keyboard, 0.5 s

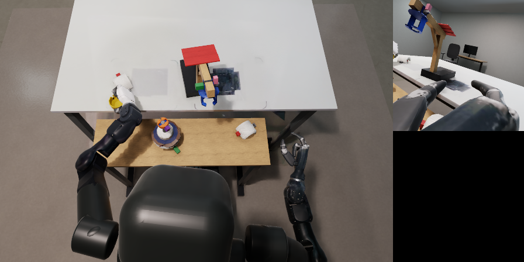R 355 939 353, -58 -14 80, 81 -22 55, 34, tips -1 87 169, 6 141 174, -6 102 117, -26 105 118, -44 107 116. L -349 1046 561, -69 71 16, 22 -1 97, 68, tips -6 63 181, -5 149 188, 9 98 122, 27 101 123, 45 104 119. Camera 1085, 0 93 37, 100 0 0

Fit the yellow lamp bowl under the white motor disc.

R> z6 L> f7 x46
